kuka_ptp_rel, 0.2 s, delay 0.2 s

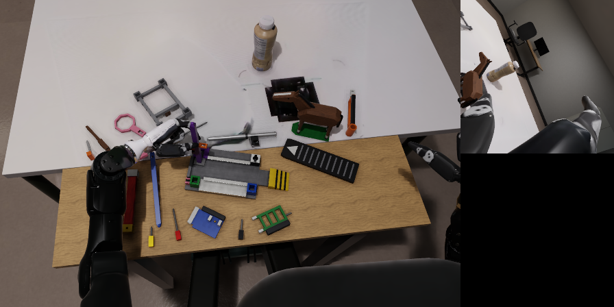R joints -7 -34 -16 -22 -14 0 -7, 426 -340 317, 85 53 -1, 25 -38 89, 100, tips 0 60 173, -2 170 174, -14 100 120, -32 100 119, -50 102 118. L joints -43 20 -1 37 4 -9 -52, 527 110 122, -23 -94 -27, 97 -24 0, 11, tips -1 105 161, -4 137 172, 7 102 116, 26 106 115, 44 111 111. Camera 117 64 872, 44 -3 -90, -8 -100 0

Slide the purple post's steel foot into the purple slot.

L: PTP_REL {A1 -1.09, A2 -0.13, A3 -0.12, A4 2.24, A5 0.12, A6 -1.13, A7 0.21}
L: GRIP(0.0)
